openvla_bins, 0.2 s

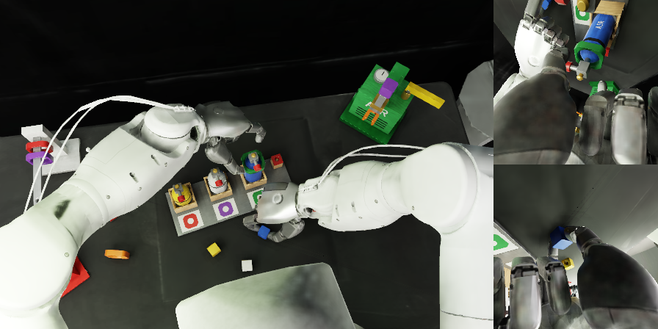R 40 153 1021, -14 52 85, 84 52 -18, 18, tips -49 -82 197, -47 -108 197, -27 -76 100, -7 -79 93, 14 -82 85. L -3 -23 944, 31 47 83, 46 -83 31, 66, tips -54 58 198, -53 136 199, -26 77 98, -6 78 94, 16 80 88. Camera 1028, 0 -33 -94

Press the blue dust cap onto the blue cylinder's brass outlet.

128 128 128 128 128 128 0 128 128 128 128 128 128 128 128 128 128 128 128 128 128 128 128 128 128 128 128 128 180 128 128 128 128 128 128 128 128 128 128 128 128 128 128 128
